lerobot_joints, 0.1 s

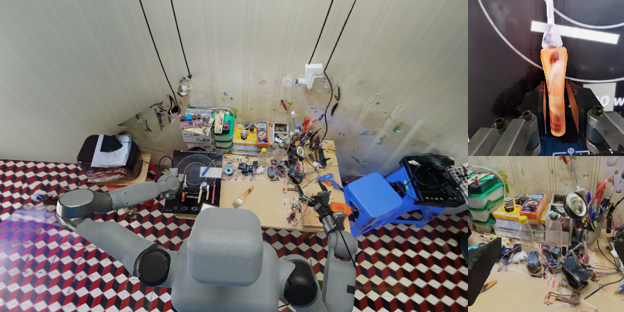R joints -100 63 73 132 41 -31 -26, 421 -334 325, 93 26 -27, 26 -97 -4, 100. L joints 146 25 -83 -112 -131 22 -44, 437 289 85, 27 -1 -96, 2 -100 1, 20. Camera -89 -25 1337, 53 4 -85, 7 -100 0
{"right_j1.pos": -99.8, "right_j2.pos": 63.1, "right_j3.pos": 72.6, "right_j4.pos": 132.0, "right_j5.pos": 41.3, "right_j6.pos": -31.4, "right_j7.pos": -26.4, "right_grip.pos": 100, "left_j1.pos": 145.6, "left_j2.pos": 25.2, "left_j3.pos": -83.3, "left_j4.pos": -112.0, "left_j5.pos": -131.3, "left_j6.pos": 22.0, "left_j7.pos": -44.2, "left_grip.pos": 20}

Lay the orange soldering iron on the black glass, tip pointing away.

{"right_j1.pos": -99.8, "right_j2.pos": 63.1, "right_j3.pos": 72.6, "right_j4.pos": 132.0, "right_j5.pos": 41.3, "right_j6.pos": -31.4, "right_j7.pos": -26.4, "right_grip.pos": 100, "left_j1.pos": 145.6, "left_j2.pos": 25.2, "left_j3.pos": -83.3, "left_j4.pos": -112.5, "left_j5.pos": -130.9, "left_j6.pos": 21.3, "left_j7.pos": -44.7, "left_grip.pos": 35}
